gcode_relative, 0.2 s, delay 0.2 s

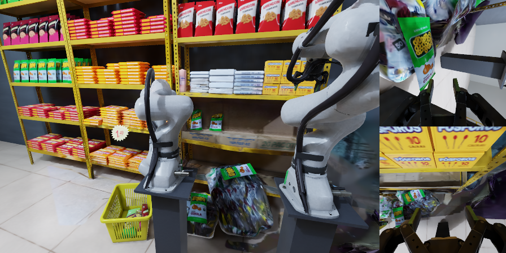R 348 -365 935, 47 0 -88, -3 -100 -2, 91. L 163 254 309, -4 -88 -46, -1 -46 89, 45. Camera -731 19 1032, 93 22 -29, 23 -97 -1

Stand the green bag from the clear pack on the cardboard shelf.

T2 G91 G1 X-10.1 Y-2.0 Z-15.7 A0.1 B0.0 C-1.0 S48.9
